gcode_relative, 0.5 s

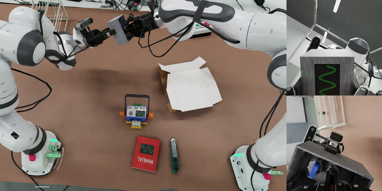R 476 139 364, -2 87 -49, -8 -49 -87, 9. L 485 166 368, 2 -87 50, -87 23 44, 73. Camera -200 1 1110, 43 3 -90, 8 -100 1

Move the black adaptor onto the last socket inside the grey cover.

T1 G91 G1 X0.2 Y0.2 Z-0.1 A-3.8 B24.7 C-15.3 S0.0
T2 G91 G1 X-0.3 Y-0.1 Z-0.2 A0.1 B0.2 C0.0 S33.2
